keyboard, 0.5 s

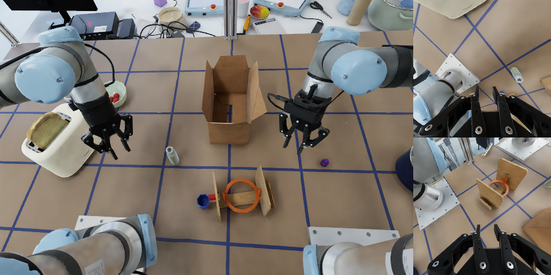R 206 631 314, -20 88 -43, -78 12 61, 39. L -291 568 289, 11 91 -39, 69 22 69, 36. Camera 775, -7 87 49, 100 8 0

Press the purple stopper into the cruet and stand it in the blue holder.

R> d21 f14 w7 k2 q6 j2 x1 L> a22 r10 w9 i2 e7 l1 x1
